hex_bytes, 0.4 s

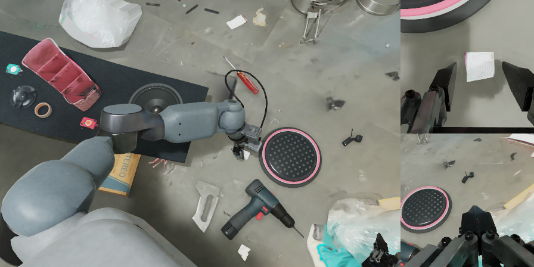R 458 825 12, 35 57 74, 90 1 -43, 0. L 180 1169 330, 29 95 -14, -45 1 -90, 50. Camera 1039, 0 94 33, 100 0 0

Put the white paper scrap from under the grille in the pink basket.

800800800800800800FFF7F67F986580080080088D
